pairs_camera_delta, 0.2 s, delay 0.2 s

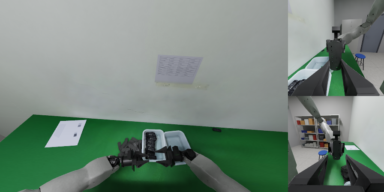R 81 369 593, -99 -7 -15, -7 -65 76, 51. L 20 386 602, 99 -13 -2, 7 64 -76, 30. Base. Camera 985, 2 -76 -65

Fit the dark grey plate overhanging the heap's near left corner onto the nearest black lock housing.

R: position x=-2 y=+0 z=-1 rotation rx=+0.0 ry=+0.0 rz=-0.2 grip=-1 | L: position x=+0 y=+1 z=+0 grip=-7 | base forward=+0 left=+0 turn_left=+0.0
